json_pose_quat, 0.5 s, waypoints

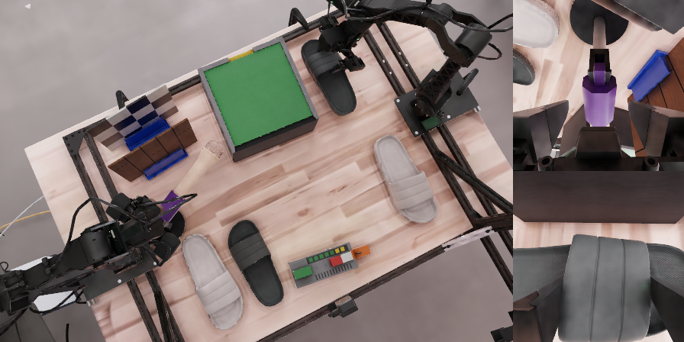R 234 -262 83, -9 53 -84, 99 -1 -12, 68. L 33 328 172, 21 -45 -87, 91 42 0, 65. Camera -164 170 1386, 16 -9 -98, -45 -89 1
{"right": {"position": [0.234, -0.262, 0.083], "rotation": [0.235, -0.692, -0.665, -0.158], "gripper": 0.068}, "left": {"position": [0.033, 0.328, 0.172], "rotation": [0.216, 0.520, 0.814, -0.140], "gripper": 0.065}}

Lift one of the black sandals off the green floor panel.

{"right": {"position": [0.235, -0.262, 0.057], "rotation": [0.235, -0.693, -0.663, -0.156], "gripper": 0.058}, "left": {"rotation": [0.217, 0.520, 0.814, -0.141], "gripper": 0.066}}
